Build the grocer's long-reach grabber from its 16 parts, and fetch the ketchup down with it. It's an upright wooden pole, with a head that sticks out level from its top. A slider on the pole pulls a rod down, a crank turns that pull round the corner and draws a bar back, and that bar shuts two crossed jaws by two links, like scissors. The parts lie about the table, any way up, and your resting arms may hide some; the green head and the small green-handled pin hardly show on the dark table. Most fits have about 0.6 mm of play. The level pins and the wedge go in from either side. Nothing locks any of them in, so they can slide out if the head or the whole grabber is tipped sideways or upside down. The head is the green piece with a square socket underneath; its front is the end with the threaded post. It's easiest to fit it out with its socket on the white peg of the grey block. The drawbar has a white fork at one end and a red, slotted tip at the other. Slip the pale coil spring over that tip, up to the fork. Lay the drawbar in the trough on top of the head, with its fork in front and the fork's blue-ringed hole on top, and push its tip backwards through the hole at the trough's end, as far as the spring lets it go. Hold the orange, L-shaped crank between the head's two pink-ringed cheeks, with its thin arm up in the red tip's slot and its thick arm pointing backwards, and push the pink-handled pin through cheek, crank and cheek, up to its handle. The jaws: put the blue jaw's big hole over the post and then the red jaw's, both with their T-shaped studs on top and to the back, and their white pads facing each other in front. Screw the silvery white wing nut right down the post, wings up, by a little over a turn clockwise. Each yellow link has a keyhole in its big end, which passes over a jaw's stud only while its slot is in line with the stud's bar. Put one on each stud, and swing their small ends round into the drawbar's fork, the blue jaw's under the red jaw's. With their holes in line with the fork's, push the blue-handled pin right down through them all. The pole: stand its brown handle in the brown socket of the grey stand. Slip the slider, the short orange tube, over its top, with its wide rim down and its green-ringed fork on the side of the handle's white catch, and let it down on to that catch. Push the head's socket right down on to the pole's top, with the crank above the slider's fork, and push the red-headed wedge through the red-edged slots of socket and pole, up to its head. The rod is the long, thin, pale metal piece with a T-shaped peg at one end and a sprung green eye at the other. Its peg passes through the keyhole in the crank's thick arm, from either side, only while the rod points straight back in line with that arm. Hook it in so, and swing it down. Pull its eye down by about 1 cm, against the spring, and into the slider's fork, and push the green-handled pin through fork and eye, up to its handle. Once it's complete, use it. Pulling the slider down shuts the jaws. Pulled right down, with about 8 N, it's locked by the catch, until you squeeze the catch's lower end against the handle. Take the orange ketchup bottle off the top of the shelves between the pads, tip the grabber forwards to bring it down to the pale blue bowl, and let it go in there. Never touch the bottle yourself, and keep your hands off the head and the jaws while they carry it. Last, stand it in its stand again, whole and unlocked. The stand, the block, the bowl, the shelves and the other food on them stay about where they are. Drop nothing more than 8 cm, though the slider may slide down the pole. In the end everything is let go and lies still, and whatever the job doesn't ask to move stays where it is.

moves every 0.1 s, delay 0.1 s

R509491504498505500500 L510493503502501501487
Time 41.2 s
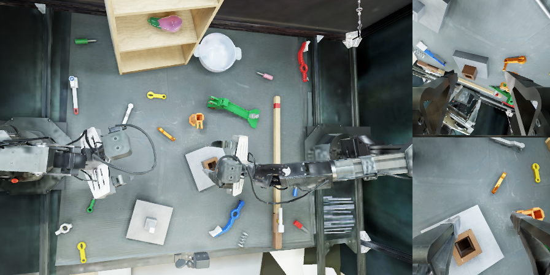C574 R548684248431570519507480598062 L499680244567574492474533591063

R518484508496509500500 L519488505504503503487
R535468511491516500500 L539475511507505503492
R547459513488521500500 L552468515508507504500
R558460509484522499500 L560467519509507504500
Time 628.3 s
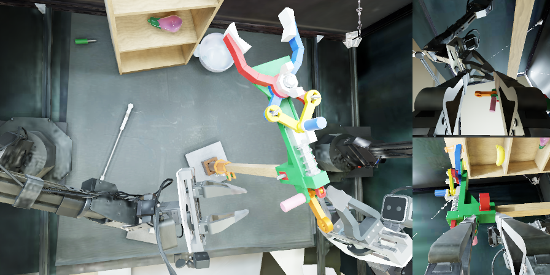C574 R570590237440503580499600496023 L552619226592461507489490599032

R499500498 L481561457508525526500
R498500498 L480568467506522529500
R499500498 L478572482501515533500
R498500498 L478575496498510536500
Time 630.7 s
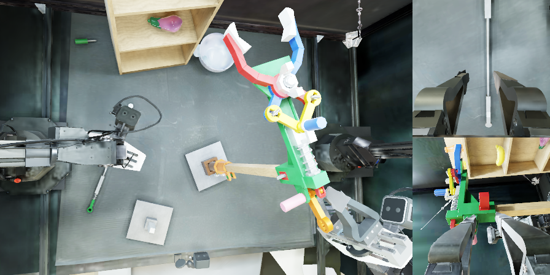C574 R569591237441503581499600496023 L487700250501600501406501535032

L495501500
L497501499
L497501499
L497501499
L497501499
L497501499
L497501499
L497501499
L497501499
L497501499
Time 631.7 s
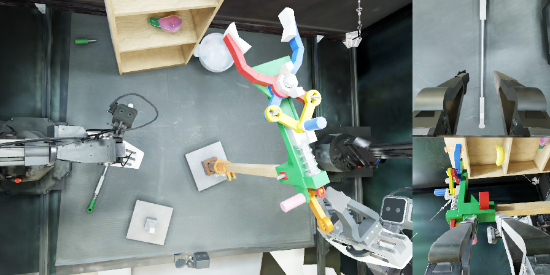C574 R569591237441503580499600496023 L486699251499600500406499533032

L497502500
L497502500
L497502500
L497507500501500501500
L497513499
L497522499502500502500
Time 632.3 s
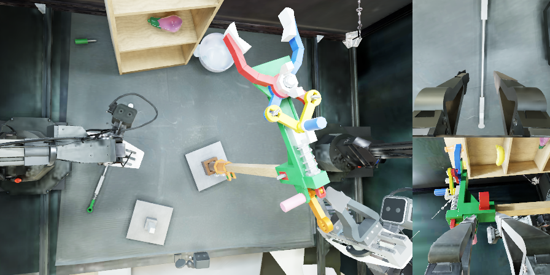C574 R569591237441503580499600496023 L487700251500600500405500532032

L496528498503501503500
L495527498503501503500
L495523497502502502500
L495520499501502502500
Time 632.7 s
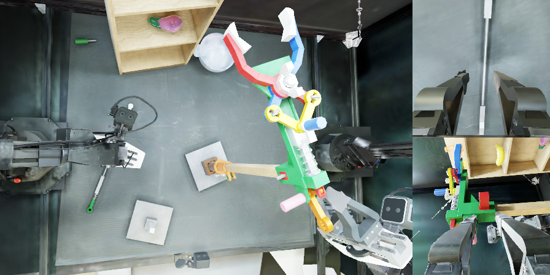C574 R569591237441503580499600496023 L487707251499600503405498530032

L494518499
L493515499
L494512499
L494508499
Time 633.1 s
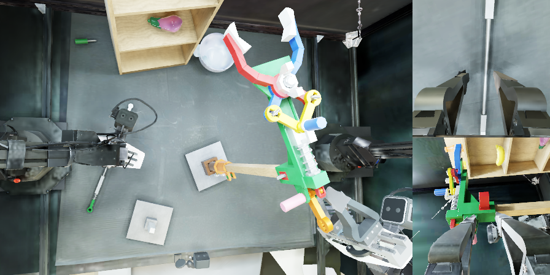C574 R569591237441503580499600496023 L487712251499600503405498531032

L494506499
L494505499
L494504499
L494504499
L494504499
L494504499
L494504499
L493504499
L494504499
L494503499
L494503499
L494503499
L494504499
L494503499
L494503499
L494503499
L494504499
L494504499
L494503499
L493504499
L493504499
L493504499
L494503499
L494503499
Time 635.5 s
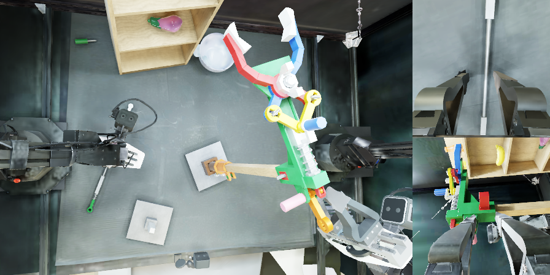C574 R569591237441503580499600496023 L487713251499600503405498531032

L495503499
L495503499
L496502499
L496502499
L496503499
L496502499
L496502499
L497502499
L496502499
L496502499
L494503499
L493504498500502502500
L494504498
L495503498
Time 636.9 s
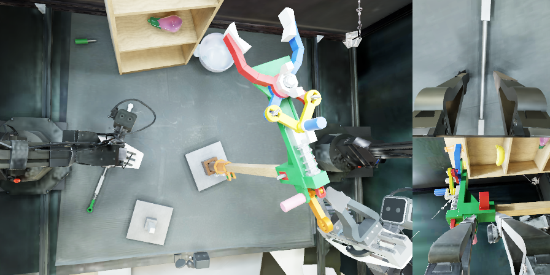C574 R569590237441503580499600496023 L486713251498600504405497531032

L496503499
L496503499
L496503499
L496503499
L496503499
L496503499
L495503499
L496503499
L496503499
L496503499
L496503499
L496503499500501502467
L496503499500501502467
L496502498500502501480
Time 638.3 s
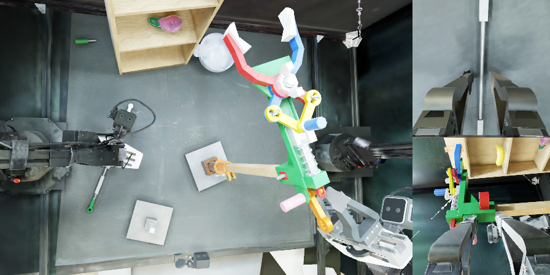C574 R569590237441503580499600496023 L485713251497600504405496531012

L500500500500500500500
L500500500
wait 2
R501499499504499498506 L500496500
R503500496509498496506 L500491500
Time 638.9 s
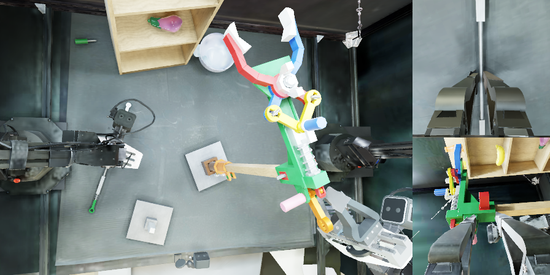C574 R569590237441503581500600497024 L485713251497600504405496531004

R507500492519497493500 L499480499500501500496
R510501488526495490500 L502470499499502499496
R512501485532493489500 L502469495499510496496
R513502483535493489500 L502473491498518494496
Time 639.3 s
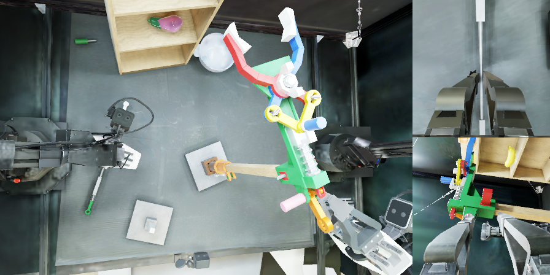C574 R572591234437489577509597521028 L483707251495600504406494533004

R511502481538493489500 L511478488501524489496
R508504480540493489500 L520481488503527485496
R503505482541493490500 L530479487505528481496
R499505483541493490500 L536475487506527479496
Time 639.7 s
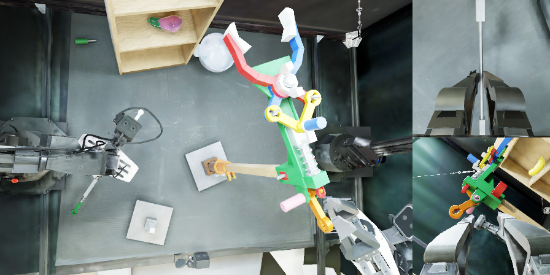C574 R575592228428466561518575564028 L487700247509599505419504558004

R494508486541494490500 L541468483507528477496
R490510489541495490500 L545462479507529474496
R486515493540497490500 L548453474508530473496
R485518496539498489500 L549446471508530471496
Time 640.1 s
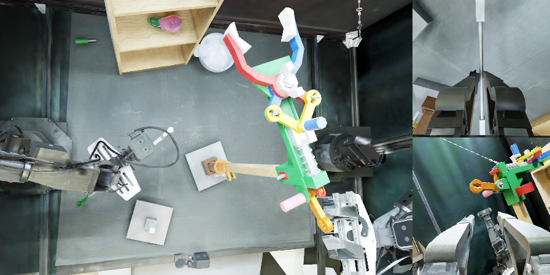C574 R573594222420450533519531593028 L500691242536593506445516582004

R485525497538498488500 L547443471509528473496
R486529498537498487500 L545440471509526474496
R489528500530499489500 L542439474510523477496
R492525501524500491500 L541438477511520478496
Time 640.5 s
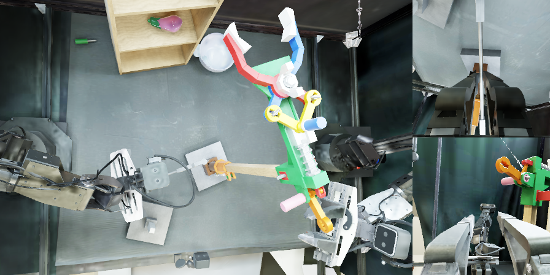C574 R568601220412452507517482597028 L515674233562578500480516597004

R496517502513500494500 L542436482513518479496
R498510503505500497500 L544435486514516480496
R499505503 L545435491516514481496
R499504504 L546434496517512482496
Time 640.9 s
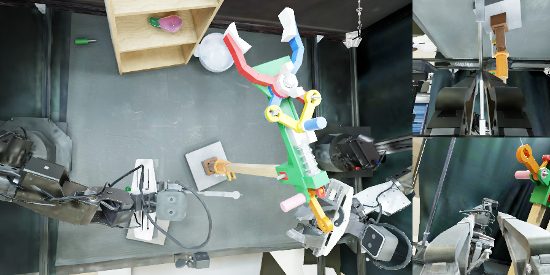C574 R566606219410457498515465592028 L529654228577563497503500600004

R499504505 L545434500518509483496
R499504505 L545433504518507483496
R499504506 L537442507515505486496
R500504505 L529452507512503488496
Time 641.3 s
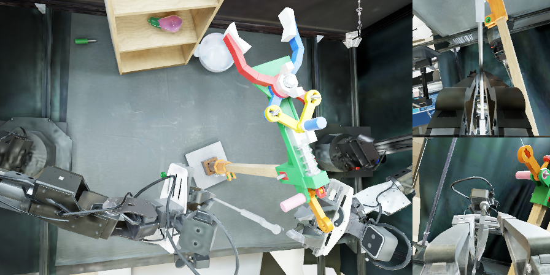C574 R566606219410457498515464592028 L542636228586551499513479597004

R499504505 L517468505507501492496
R500503505 L509479503503501495496
R499504505 L504486502501500497496
R499504505 L503489502
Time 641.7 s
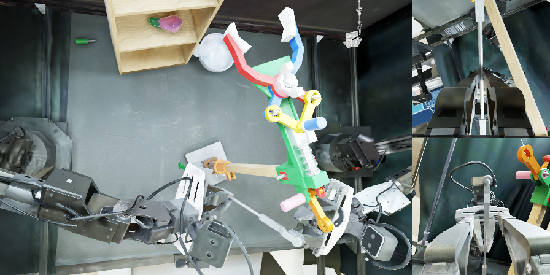C574 R566606219410457498515464592028 L548627229590544502514467593004

R499504505 L503489502
R500503505 L503489501
R499504505 L503490501
R500503504 L503488501499500497496
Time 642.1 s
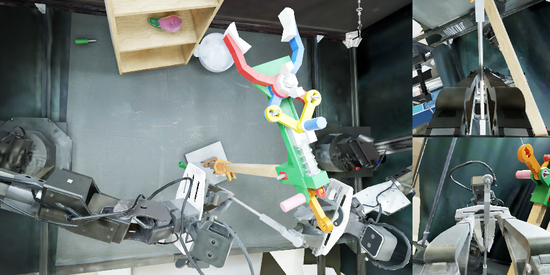C574 R566606219410457498515464592028 L549627229590544502514467593004

R500502504 L503489501
R499502504 L503489502
R500502504 L503489502
R500501504 L503489501
R500502503 L503488501
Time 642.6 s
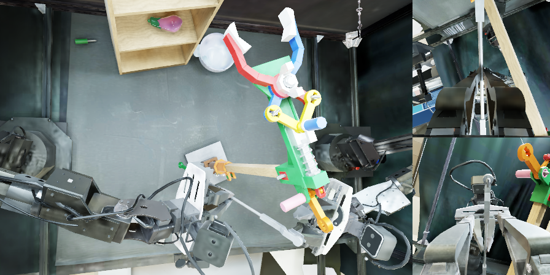C574 R566606219410457498515464592028 L549627229590545502514467593004

R500502503 L503489502
R500502504 L502489501
R500502504 L503488501
R500502503 L502489501
R500501504 L502489501
R496501505497502500500 L502489502
R493500504497502501500 L502489501
R486498504496503502500 L503489502
R481495503495503503500 L502489501
R482494503496503503500 L502489501
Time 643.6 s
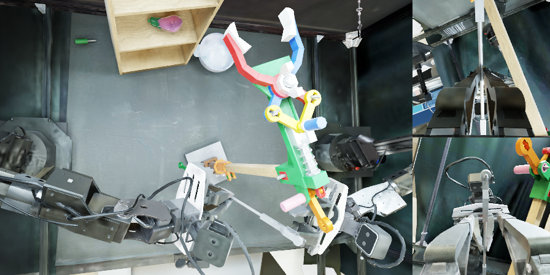C574 R565607220410457501517467593028 L549627229590545502514467593004

R485494503497502503500 L502489501
R491496502498501502500 L503489502
R495497501 L502489501
R498496499 L502491501
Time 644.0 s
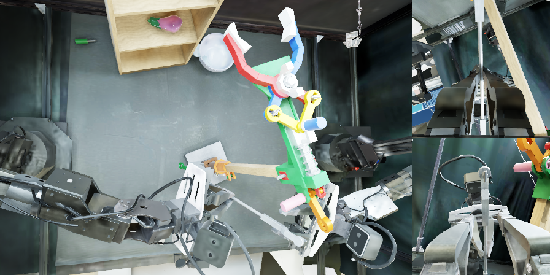C574 R560606221411455505520471593028 L549626229590544502514467593004

R498497499 L502491501
R498497500 L502491501
R499497499 L502492501
R499497499 L502493502
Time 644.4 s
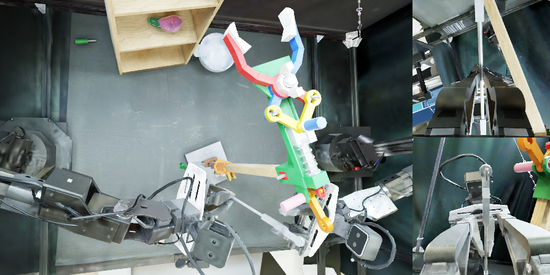C574 R559606221411455505520471593028 L549626229590544502514467593004

R499496500 L502493502
R499497499 L501495501
R499496499 L501495500
R499496500 L501495501
R499496500 L501495500
R499498499 L501495500
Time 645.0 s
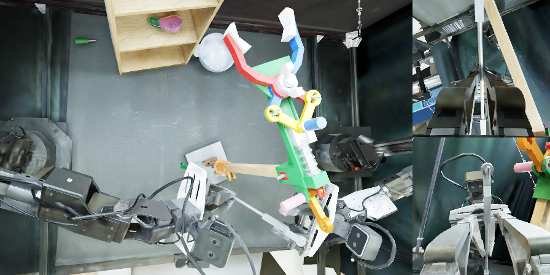C574 R559606221411454505521471593028 L549625230590543502514467594004

R499498499 L501495501
L501495500
L501495501
L501495501
L501495500
L501495500
L501495500
L501495500
R499498500 L501495500
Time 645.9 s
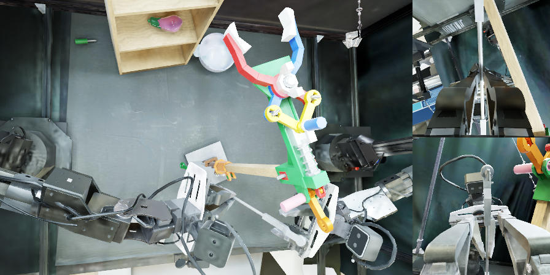C574 R559605221411454505521471594028 L549625230590543502514467594004

R498497501 L500496501
R496497501500499499500 L500497501
R494496502 L500498501
R493495502501498498500 L500498501
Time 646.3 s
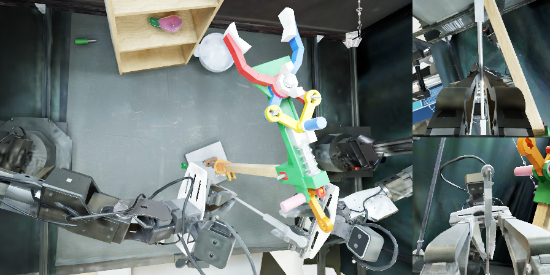C574 R558604221411454505520472594028 L549625229590543502513467594004

R493495502 L500498501
R495495502
R497494501
R499496501
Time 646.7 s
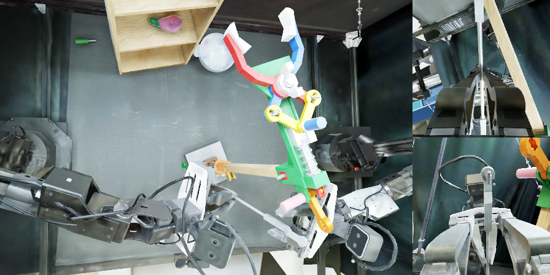C574 R556603221411455503518471594028 L549624230590543502513467593004

R500498501
hold
hold
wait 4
R500499500500499500471
